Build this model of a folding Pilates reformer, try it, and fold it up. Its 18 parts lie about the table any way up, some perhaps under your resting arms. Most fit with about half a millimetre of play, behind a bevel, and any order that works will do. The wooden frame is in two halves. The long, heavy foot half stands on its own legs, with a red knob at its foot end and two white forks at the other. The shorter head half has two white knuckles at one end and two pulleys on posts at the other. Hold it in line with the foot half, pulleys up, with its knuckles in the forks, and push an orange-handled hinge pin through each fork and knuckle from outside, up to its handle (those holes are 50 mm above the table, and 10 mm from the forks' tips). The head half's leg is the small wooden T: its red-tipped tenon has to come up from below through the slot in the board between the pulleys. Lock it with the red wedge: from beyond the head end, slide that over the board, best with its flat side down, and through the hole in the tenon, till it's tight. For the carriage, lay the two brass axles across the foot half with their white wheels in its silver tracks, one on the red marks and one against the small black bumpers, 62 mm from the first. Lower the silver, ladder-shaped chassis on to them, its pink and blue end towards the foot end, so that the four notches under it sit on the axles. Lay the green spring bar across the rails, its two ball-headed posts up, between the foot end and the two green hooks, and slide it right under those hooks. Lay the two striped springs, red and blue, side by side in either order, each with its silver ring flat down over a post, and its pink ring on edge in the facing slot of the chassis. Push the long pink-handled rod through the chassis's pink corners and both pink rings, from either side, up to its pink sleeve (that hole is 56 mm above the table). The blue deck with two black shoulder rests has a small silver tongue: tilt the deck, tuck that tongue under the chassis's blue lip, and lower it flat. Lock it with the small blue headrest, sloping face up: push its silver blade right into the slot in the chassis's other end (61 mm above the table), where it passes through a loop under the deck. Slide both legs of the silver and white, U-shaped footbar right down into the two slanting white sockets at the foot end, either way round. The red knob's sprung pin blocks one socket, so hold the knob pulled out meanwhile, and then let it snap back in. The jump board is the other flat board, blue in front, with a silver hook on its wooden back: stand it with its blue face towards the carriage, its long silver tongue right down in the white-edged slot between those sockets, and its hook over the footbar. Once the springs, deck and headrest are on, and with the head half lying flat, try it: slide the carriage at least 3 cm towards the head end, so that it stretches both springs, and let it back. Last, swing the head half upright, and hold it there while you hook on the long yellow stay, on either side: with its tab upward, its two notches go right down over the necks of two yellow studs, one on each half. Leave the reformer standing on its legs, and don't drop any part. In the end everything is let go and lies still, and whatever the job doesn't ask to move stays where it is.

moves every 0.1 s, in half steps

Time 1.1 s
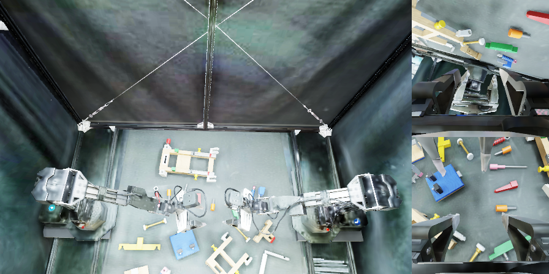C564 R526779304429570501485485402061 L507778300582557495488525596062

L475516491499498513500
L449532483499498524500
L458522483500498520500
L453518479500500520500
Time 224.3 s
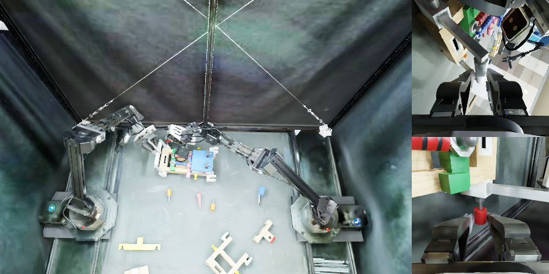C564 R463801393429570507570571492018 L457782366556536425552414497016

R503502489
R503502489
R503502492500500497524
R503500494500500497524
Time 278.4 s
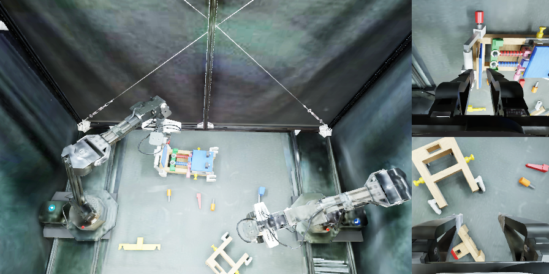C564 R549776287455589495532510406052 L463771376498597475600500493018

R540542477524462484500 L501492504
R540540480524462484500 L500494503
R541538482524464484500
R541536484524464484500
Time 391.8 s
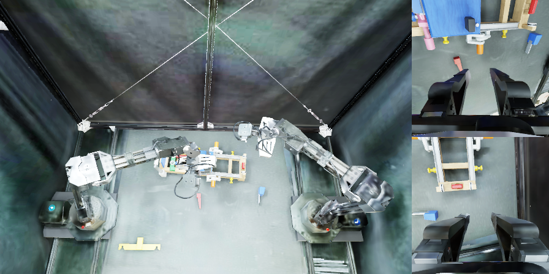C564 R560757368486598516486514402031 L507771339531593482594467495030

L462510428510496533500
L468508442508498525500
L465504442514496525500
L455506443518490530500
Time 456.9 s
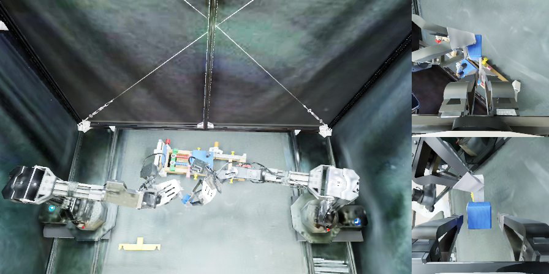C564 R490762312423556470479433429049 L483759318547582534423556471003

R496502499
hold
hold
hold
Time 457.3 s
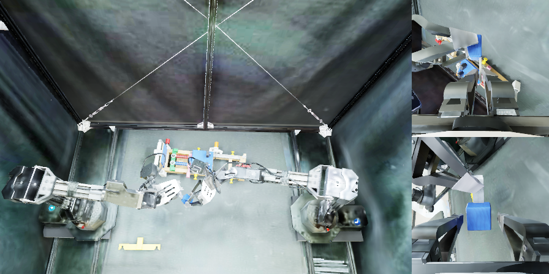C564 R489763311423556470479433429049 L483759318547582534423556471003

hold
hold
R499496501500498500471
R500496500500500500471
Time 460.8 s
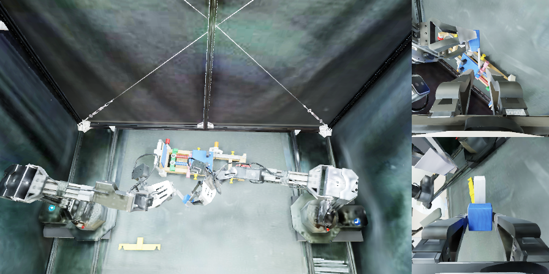C564 R491764311426559469481437425034 L478751314546582535422556470017

R541538547525478480490 L501492499
R544542558527478479490 L501492499
R548544562527480476490 L503494500
R549544564524482476490 L501496499
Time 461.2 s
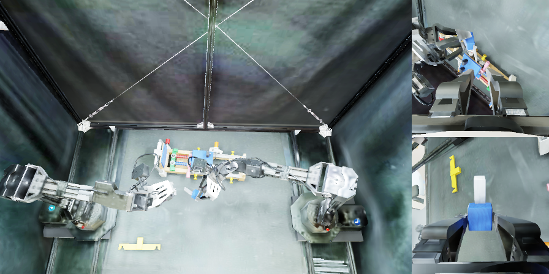C564 R500771319439573470485452414034 L478750314546582534423556471017

R534530548516488482490
R534528551516490482490
R540532554518490479490
R537526548516492482490
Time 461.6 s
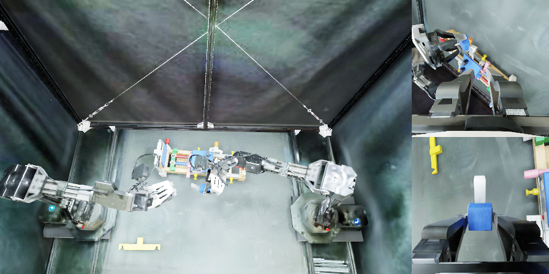C564 R507776327451583474487463408033 L478750314547582534423556471017

R538526555514494480490
R545526559517492477490
R541522555516494479490
R545522559514496477490
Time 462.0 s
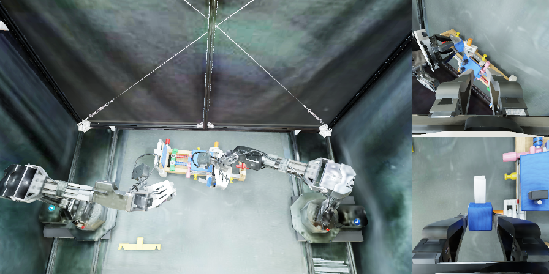C564 R515780335463591480489474404033 L478750314547582534423556471017

R549520561516494476490
R548520559514496477490
R551516562514496477490
R555514564516498476490
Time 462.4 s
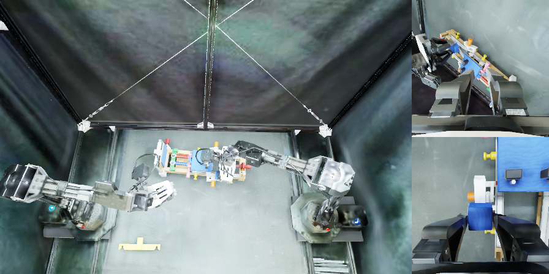C564 R524783344477596487490484402033 L478750314547582534423556471017

R552514561514498477490
R554516562516498476490
R552518561514500475490
R552518558513500476490
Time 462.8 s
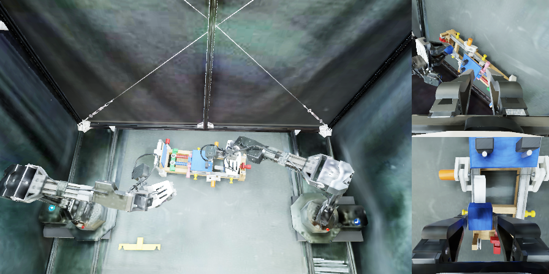C564 R533785353491599495491495401033 L478750314547582534423556471017

R535512544508502486490
R513520533506502492490
R499532524504502493490
R494534520503502494490
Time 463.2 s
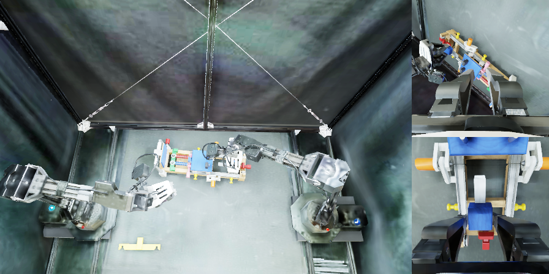C564 R536789358497600499490498400033 L478750314547582534423556471017

R493530518503502497490
R493518513
R490510510
R484504507
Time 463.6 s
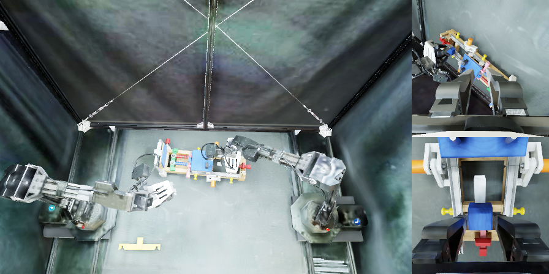C564 R535792359498600500490499400033 L478750314547582534423556471017

R479502507
R480502506
R477502503
R482504501
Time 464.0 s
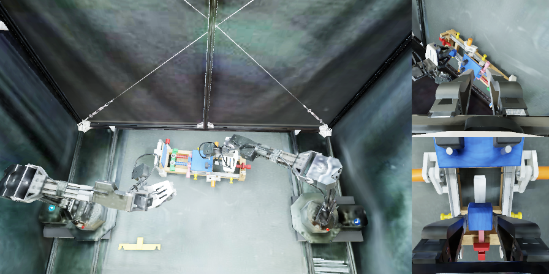C564 R533792360498600500489500401033 L478750314547582534423556471017

R487502501
R493504501
R494502500
R496502501
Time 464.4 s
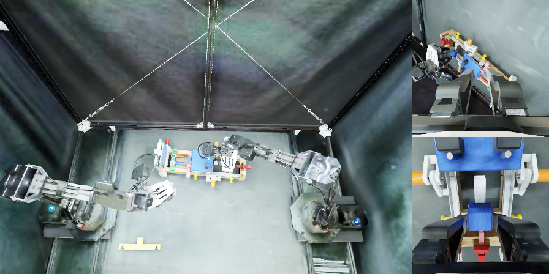C564 R532792360498600500489500401033 L478750314547582534423556471017

R496502501
R496500499
hold
hold
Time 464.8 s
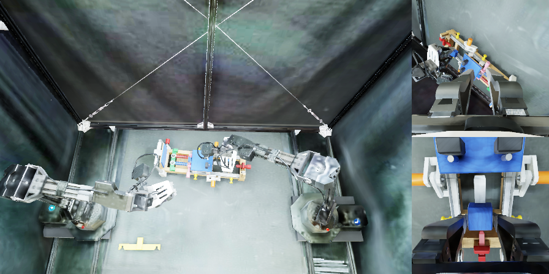C564 R531792360498600500490500401033 L478750314547582534423556471017

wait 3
R500502500500498497490
R499504499
R494502500
R493500501
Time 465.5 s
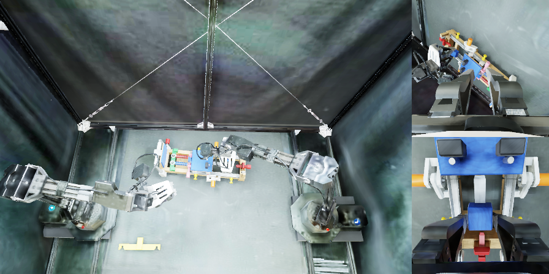C564 R531792360499600500490500400033 L478750314547582534423556471017

R493500501
R492500503
R493500501
R493500501
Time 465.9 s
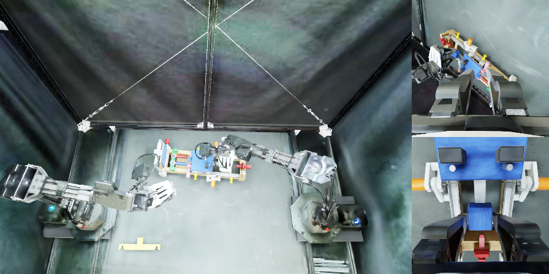C564 R529793360499600500490500400033 L478750314547582534423556471017

R492500500
R492500503
R492498503
R492500500
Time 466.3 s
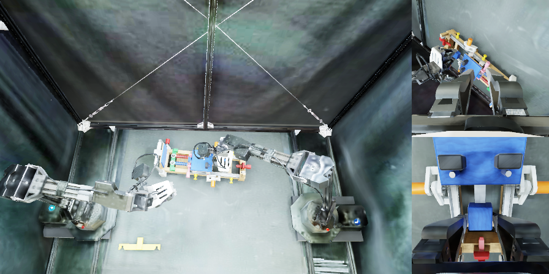C564 R528793360499600500490500400033 L478750314547582534423556471017

R494498500
hold
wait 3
R496500499
R494500500
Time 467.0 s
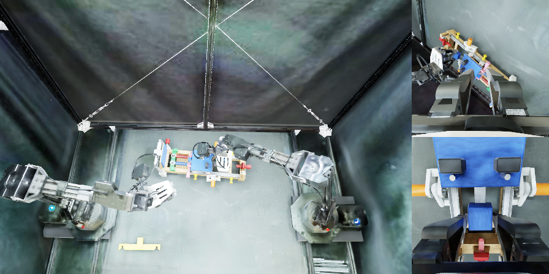C564 R527792360499600500490500400033 L478750314547582534423556471017

R493500499
R490500501
R489498500
R489500500
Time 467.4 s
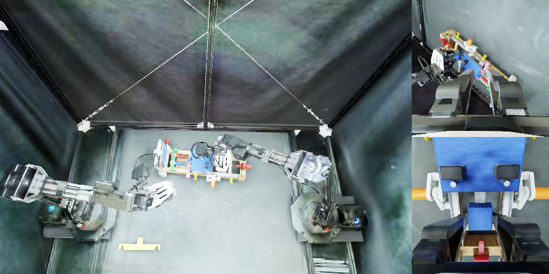C564 R526792361499600500490500400033 L478750314547582534423556471017

R489498500
R487502499
R486500500
R487500501
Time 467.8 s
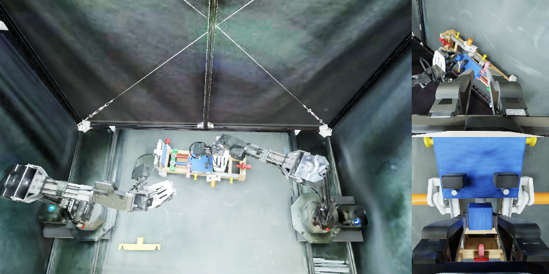C564 R524792361499600500490500400033 L478750314547582534423556471017

R489498500
R487498499
R487500501
R489500503
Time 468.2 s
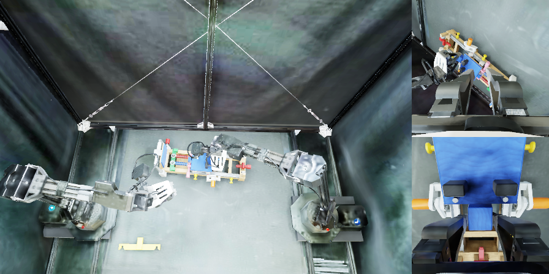C564 R521792361499600500490500400033 L478750314547582534423556471017

R489500500
R490500501
R489500500
R486500500
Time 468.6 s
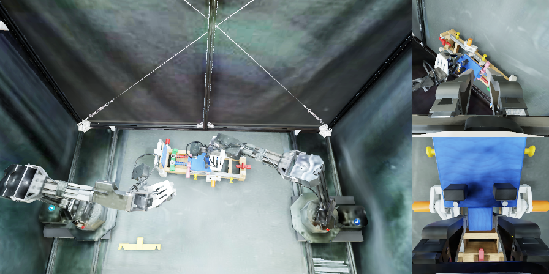C564 R521792361500600500490500400033 L478750314547582534423556471017

R487500501
R500500500500500500490
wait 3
R503498500
R507498499
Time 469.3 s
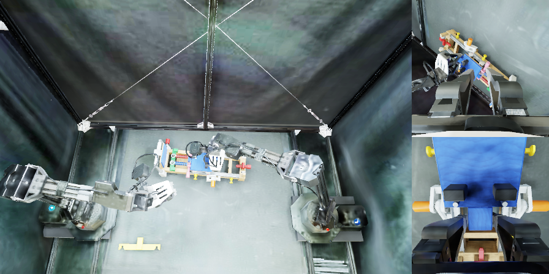C564 R521792361501600499490499400033 L478750314547582534423556471017

R507496499500500500516
R507498499500500500516
R507498499500500500512
R508496500
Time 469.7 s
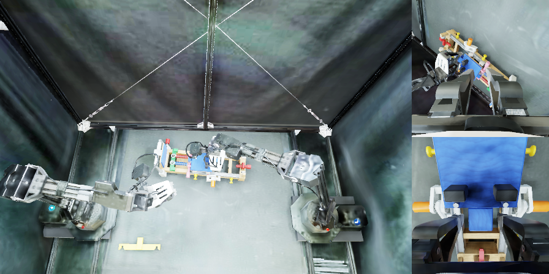C564 R521793361500600500490500400048 L478750314547582534423556471017

R508496500
R507496501
R506494503
R503492503
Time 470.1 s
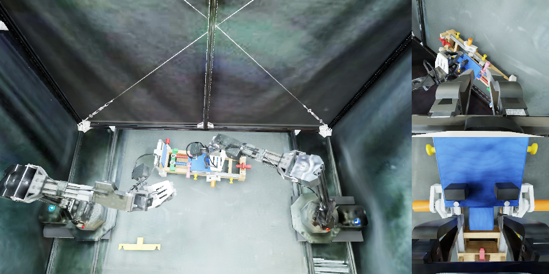C564 R521793361501600499490499400048 L478750314547582534423556471017

R501494501
R504498501
R503498503
hold
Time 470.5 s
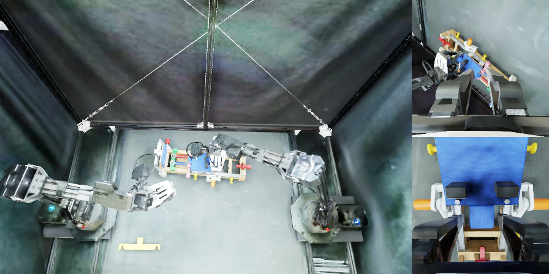C564 R521792360501600499490499400048 L478750314547582534423556471017

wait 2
R496488501
R494476503
R487456504
R484442504
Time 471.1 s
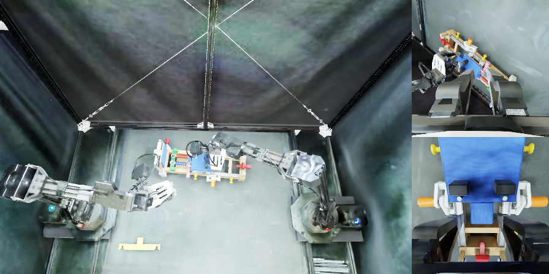C564 R521788361502600499490499400048 L478750314547582534423556471017

R460428506503500508500
R439420507503500514500
R422434507503500520500
R414462504503498520500
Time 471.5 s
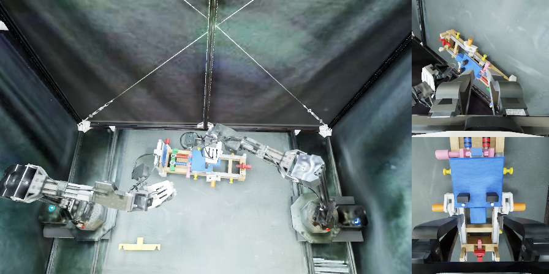C564 R512775363492600501490500401048 L478750314547582534423556471017

R417486499501496518500
R414504499503498517460
R414518501501500516460
R418524503501498516471
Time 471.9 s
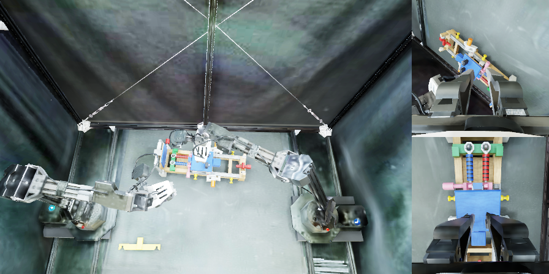C564 R499774364482598502490501400010 L478750314547582534423556471017

R442520499500498511491
R452520497500498508500
R455526497500500508500
R456528496501498507500
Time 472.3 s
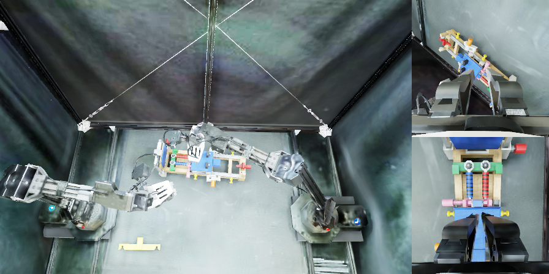C564 R492777365477597503490500400002 L478750314547582534423556471017

R460524494500498506500
R469518494
R476518493
R483522492500500503500
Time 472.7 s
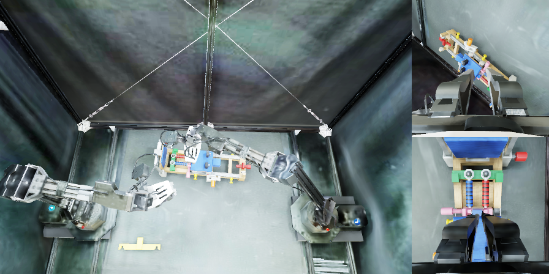C564 R488779365475597503491501400002 L478750314547582534423556471017

R483524492
R486528492
R487530490
R489528489
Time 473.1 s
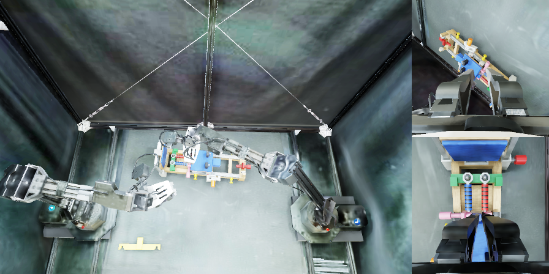C564 R487780366473596504491501400002 L478750314547582534423556471017

R492524489
R493518490
R492514489
R493516490
R493514490
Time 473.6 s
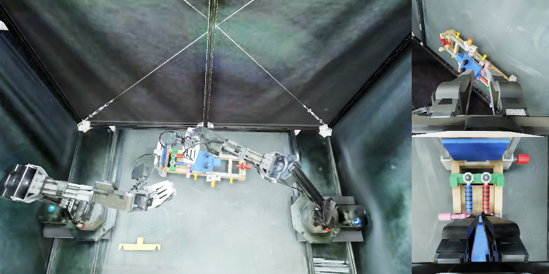C564 R487782365474596503491501400002 L478750314547582534423556471017

R494508492
R497506494
hold
R500504500
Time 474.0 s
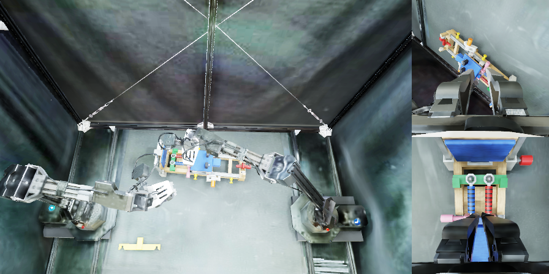C564 R486783364474596503491501400002 L478750314547582534423556471017

hold
hold
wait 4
R497510503
R494522503
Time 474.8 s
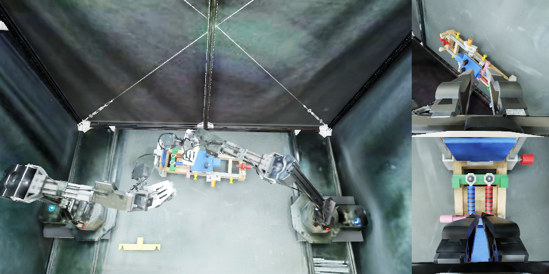C564 R486784364474597503491500400002 L478750314547582534423556471017

R493534504
R492536503
R496532501
R500526500
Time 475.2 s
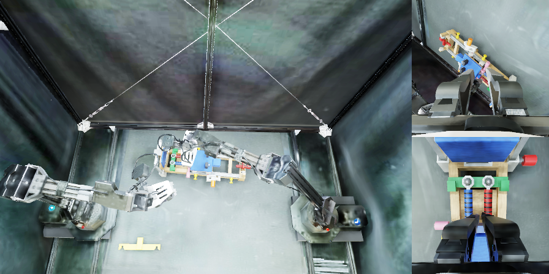C564 R484788365473596503490501400002 L478750314547582534423556471017

R507520496
R511514494
R514506497
R514498497
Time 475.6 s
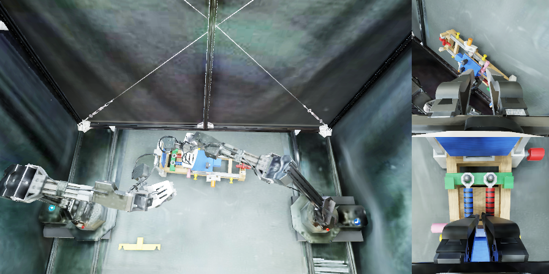C564 R485792365474597502490500400002 L478750314547582534423556471017

R520490497
R528488497
R533484499
R535488501
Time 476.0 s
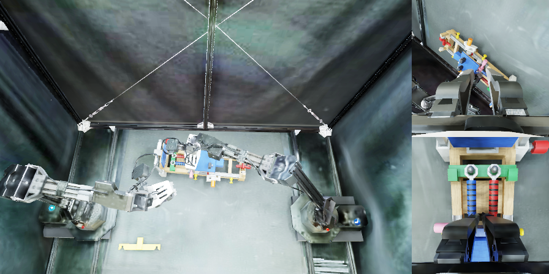C564 R489792363474597502491500400002 L478750314547582534423556471017

R538488504
R534488506
R531490509
R530492507
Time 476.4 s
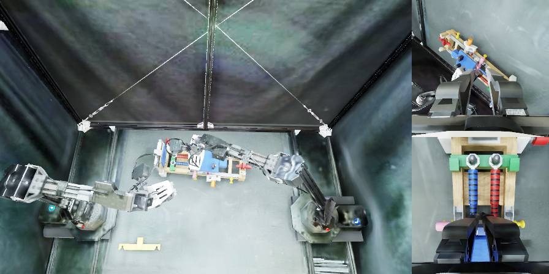C564 R492792362474596502491500400002 L478750314547582534423556471017

R530492510
R531494509
R528494509
R521492510
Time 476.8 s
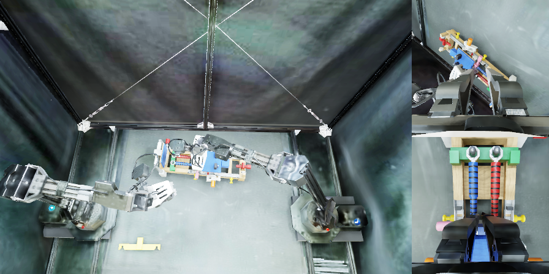C564 R495792362474596502491500400002 L478750314547582534423556471017

R517492511
R516494513
R514492511
R514492511
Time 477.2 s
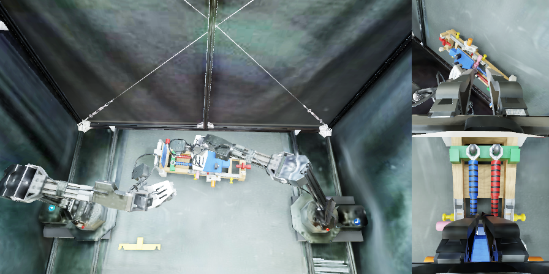C564 R495792362474596502491500400002 L478750314547582534423556471017

R511494511
R508496508
R506496508
R504496510
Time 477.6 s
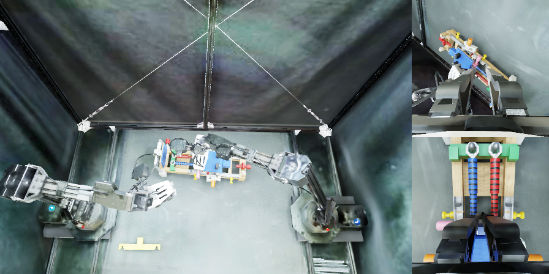C564 R496791362474597502491500400002 L478750314547582534423556471017

R504498507
R503498508
R503498508
R503500506
R503500506
R503500506
R501502504
R501502504
R501502504
R501502504
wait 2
R501500504
hold
R501500504
hold
R492502503
